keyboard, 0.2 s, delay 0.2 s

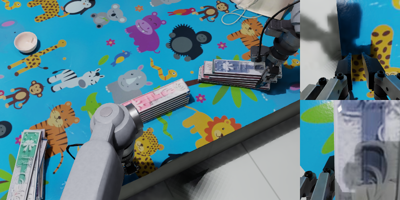R 341 987 648, -17 98 2, 12 0 99, 49. L -51 993 357, 11 99 6, -45 0 89, 15. Camera 1015, 0 86 50, 100 0 0

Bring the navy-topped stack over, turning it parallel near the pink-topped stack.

R> d2 s4 q2 x15 L> x1
